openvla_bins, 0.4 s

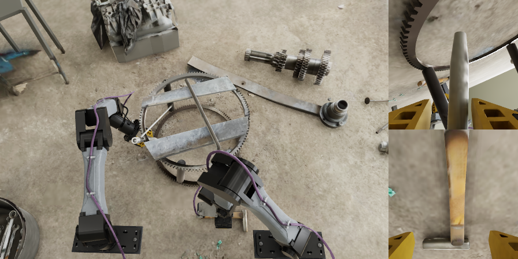R 110 333 1066, 1 44 90, 2 -90 44, 62. L -202 42 1176, 74 48 47, 56 -83 -3, 31. Camera 1205, -2 -43 -90

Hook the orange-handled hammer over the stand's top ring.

130 142 157 127 129 127 169 129 126 127 129 130 125 111
